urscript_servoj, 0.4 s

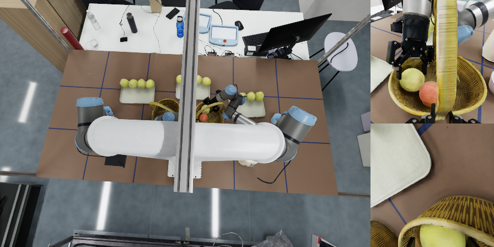R joints 40 -62 77 -33 138 107, 430 -155 55, -20 54 -82, -49 -78 -40, 87. L joints -14 -124 -95 -142 -88 -20, 315 -74 128, 23 -67 -70, -92 -39 7, 22. Camera -171 -12 1587, 29 2 -96, 5 -100 0
servoj([0.6956, -1.0905, 1.3487, -0.5727, 2.4123, 1.8663]) # right
rq_move(2) # right
servoj([-0.2417, -2.1591, -1.6530, -2.4760, -1.5409, -0.3517]) # left
rq_move(191) # left

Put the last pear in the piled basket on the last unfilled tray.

servoj([0.6875, -1.0751, 1.2972, -0.5034, 2.4218, 1.9173]) # right
rq_move(120) # right
rq_move(255) # left
